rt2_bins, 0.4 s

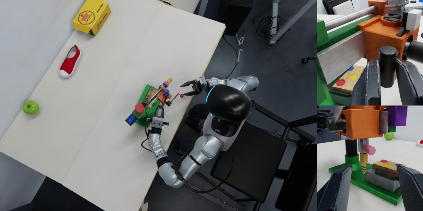R 201 -89 108, 69 69 21, 71 -70 -2, 40. L 259 60 148, 31 -95 -6, -95 -31 -3, 15. Camera 156 274 1159, 11 -21 -97, -88 -47 0

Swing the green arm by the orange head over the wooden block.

0 128 128 128 128 128 128 123 139 118 128 128 128 165 216
